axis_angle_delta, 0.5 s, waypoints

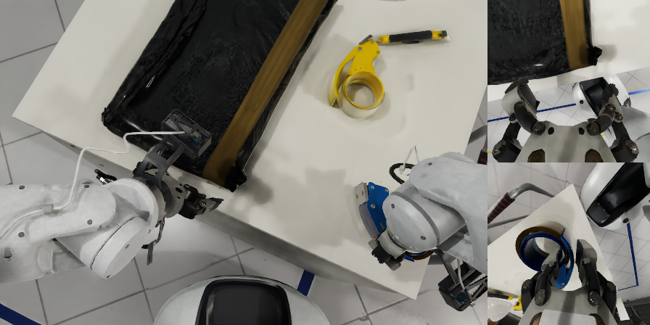R 275 -234 66, -18 -16 -97, -66 75 0, 25. L 365 121 85, 44 -27 -86, -54 -84 -1, 120. Camera 231 15 760, 24 2 -97, 8 -100 0

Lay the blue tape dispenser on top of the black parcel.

right position: 2.4 2.0 1.2; rotation: 0.01 0.00 -1.00 47.6; gripper: 0.0
left position: -3.6 -11.2 1.7; rotation: -0.56 -0.62 -0.55 31.2
